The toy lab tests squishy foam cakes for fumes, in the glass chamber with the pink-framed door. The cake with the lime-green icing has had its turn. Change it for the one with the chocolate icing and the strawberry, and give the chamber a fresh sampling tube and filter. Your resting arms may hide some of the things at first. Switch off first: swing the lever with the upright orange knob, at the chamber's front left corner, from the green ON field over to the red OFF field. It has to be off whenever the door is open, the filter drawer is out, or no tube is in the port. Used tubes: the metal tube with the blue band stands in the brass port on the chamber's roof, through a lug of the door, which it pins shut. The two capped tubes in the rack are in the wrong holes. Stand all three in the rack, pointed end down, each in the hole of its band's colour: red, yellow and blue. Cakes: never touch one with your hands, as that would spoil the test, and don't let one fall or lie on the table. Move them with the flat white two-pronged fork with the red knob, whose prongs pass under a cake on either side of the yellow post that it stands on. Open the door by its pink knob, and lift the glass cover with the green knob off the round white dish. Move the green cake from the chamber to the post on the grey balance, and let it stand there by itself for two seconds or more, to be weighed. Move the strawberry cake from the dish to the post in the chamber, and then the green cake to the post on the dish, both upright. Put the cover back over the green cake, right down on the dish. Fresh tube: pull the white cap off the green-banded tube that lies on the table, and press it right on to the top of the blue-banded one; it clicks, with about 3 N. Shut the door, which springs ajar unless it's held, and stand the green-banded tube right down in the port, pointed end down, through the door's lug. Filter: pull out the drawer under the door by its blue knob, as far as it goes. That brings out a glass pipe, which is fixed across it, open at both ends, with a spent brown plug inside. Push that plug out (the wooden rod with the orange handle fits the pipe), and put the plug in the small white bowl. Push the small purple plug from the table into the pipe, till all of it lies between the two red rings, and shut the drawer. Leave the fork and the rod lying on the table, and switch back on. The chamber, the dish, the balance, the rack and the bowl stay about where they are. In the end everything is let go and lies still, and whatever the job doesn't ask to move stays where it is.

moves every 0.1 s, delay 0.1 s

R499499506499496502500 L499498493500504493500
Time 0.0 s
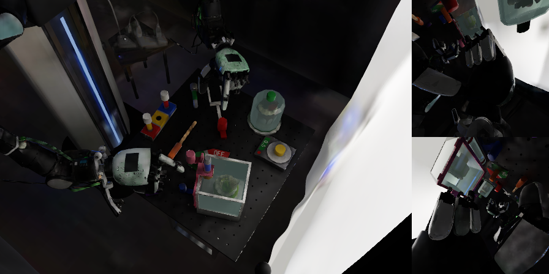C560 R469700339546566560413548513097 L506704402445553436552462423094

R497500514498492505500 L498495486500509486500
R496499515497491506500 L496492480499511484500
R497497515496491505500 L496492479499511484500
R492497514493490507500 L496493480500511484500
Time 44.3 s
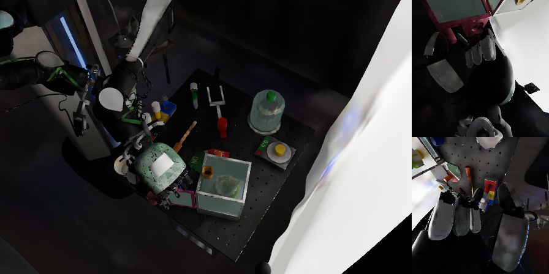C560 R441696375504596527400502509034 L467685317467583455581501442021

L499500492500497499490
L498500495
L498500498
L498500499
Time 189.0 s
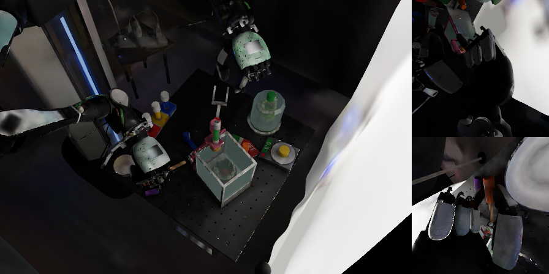C560 R457722343519598500434513574014 L516683400449578464558500418035

R494486469491508498490
R495486470491508498490
R495486471491508498490
R495486471491508498490
R495486471492508498490
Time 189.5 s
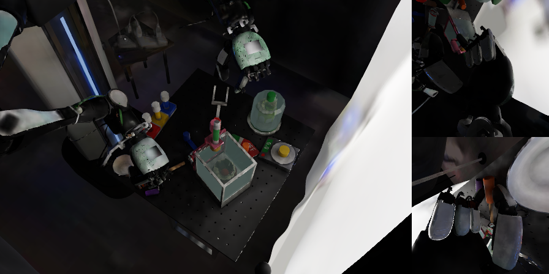C560 R456722342519598499434513574014 L516683400449578464558500418035

R496489477494506498490
R497493485496504499491
R499496493498502499491
R500499498
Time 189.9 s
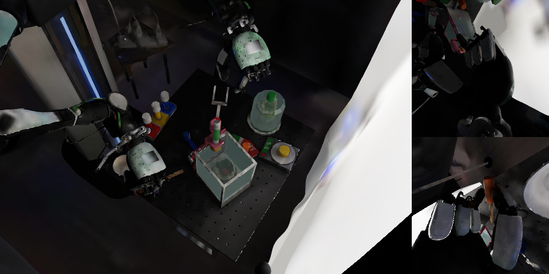C560 R455719336520598493438518577014 L516683400449578464558500418035

hold
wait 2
R498486502501493501491
R496473505502486503491
R500474509503483503491
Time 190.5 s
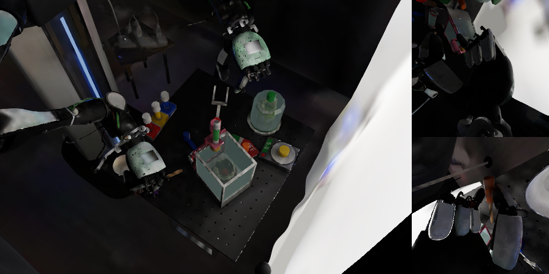C560 R454716336519598494434517573014 L516683400449578464558500418035

R504483512504483502491
R509493517505482503491
R511498520505481503491
R513500521505481503491
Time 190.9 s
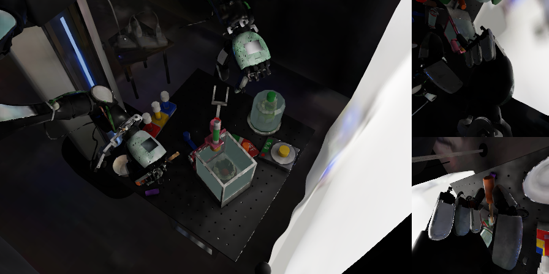C560 R457711341515599503417510556014 L516683400449578464558500418035

R513500521504481503491
R513500521504482503491
R513500521504482503491
R514507523505482503491
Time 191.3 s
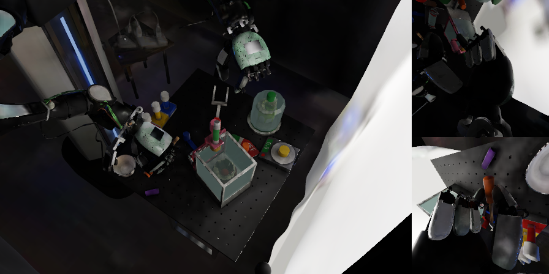C560 R462711349508599511406504533014 L516683400449578464558500418035

R513512522505484503491
R509511515503489502491
R506513511501494501491
R504516509501497501491
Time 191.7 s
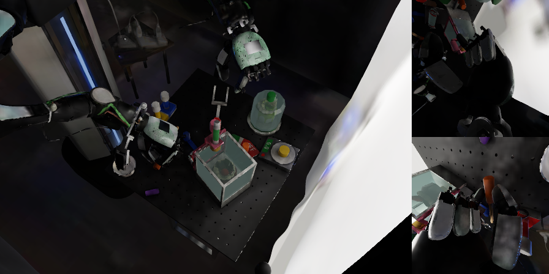C560 R466714355503599516401501516014 L516683400449578464558500418035

R502516508
R502514507
R502511506
R501508505500498501491
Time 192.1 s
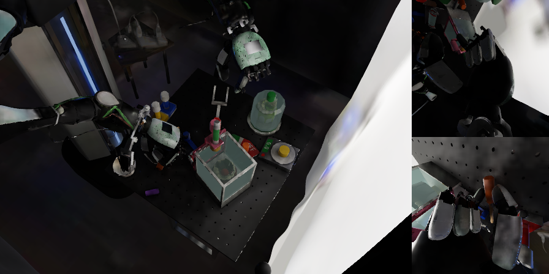C560 R467719357502599517401500514014 L516683400449578464558500418035

R500507504
R500508503
R500509503
R500508503
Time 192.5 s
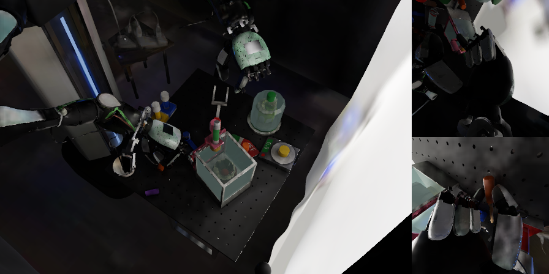C560 R467721357502599517401500513014 L516683400449578464558500418035

R500505503
R500503502
R500501502
R500501502
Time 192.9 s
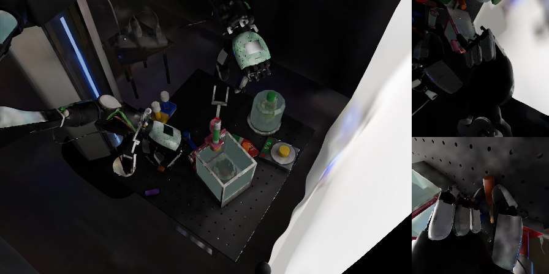C560 R467723358501599517401499513014 L516683400449578464558500418035

R500501503
R500501503
R500501502
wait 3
R500500500500500500528
R500500500500500500528
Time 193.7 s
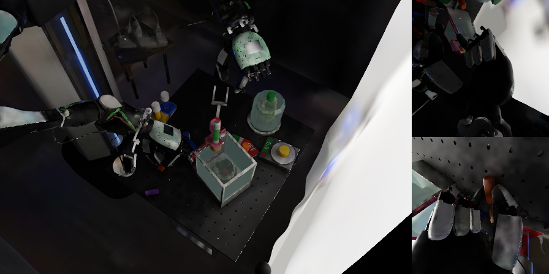C560 R467723358501599517401499512014 L516683400449578464558500418035

R500500500500500500520
R500500500500500500513
R499500501501500500509
R499501500501500500506
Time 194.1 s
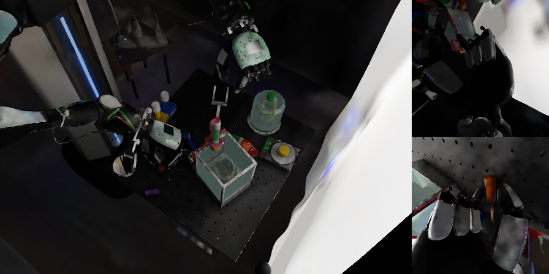C560 R468723358502599517401500512030 L516683400449578464558500418035

R499500499500500500505
R499501500500500500505
R499501501500500500505
R499501500500500500505 L490508494501506495500
